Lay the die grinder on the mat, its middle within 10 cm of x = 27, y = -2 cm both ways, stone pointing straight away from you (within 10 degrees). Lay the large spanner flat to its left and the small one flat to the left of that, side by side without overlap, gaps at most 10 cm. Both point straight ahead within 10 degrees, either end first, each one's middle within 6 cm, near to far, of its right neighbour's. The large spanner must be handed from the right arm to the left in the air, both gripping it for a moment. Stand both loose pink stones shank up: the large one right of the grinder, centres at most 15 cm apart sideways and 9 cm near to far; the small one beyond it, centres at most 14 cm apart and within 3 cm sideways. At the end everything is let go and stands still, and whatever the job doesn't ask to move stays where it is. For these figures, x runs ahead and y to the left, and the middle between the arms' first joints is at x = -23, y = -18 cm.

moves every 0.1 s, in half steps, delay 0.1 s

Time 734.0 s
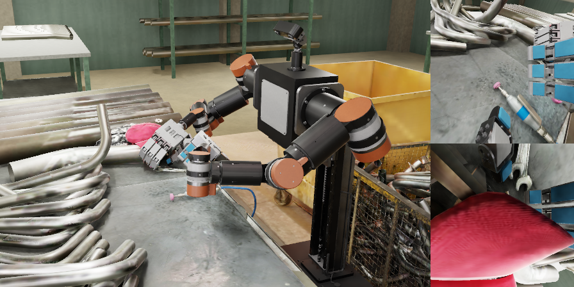C520 R445701735458583536582518554038e484671842 L483679658434575501476477594051e550654599

R499508502
R495506490
R490502480
R490500480e504508478
R484500490e506508489
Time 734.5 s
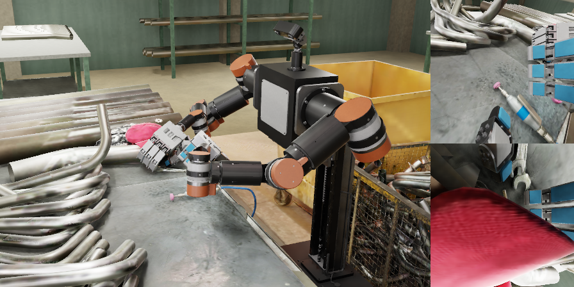C520 R443702733458583536582518554038e484671840 L483679658434575501476477594051e550654599

R477502498
R473502505
R482502504
R490500492
R493500483498498499500
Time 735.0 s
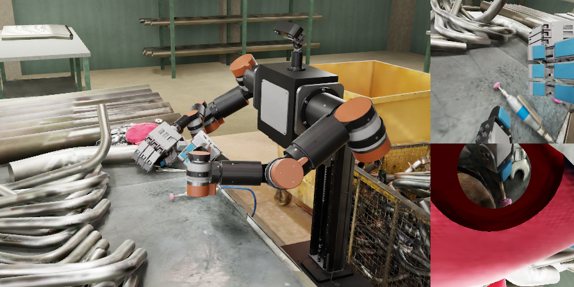C520 R438702732458583536582518554038e484672839 L483679658434575501476477594051e550654599

R494500476
R492500476498496499500
R495500479
R497500480498498499500e505508481
R497500473e506510477
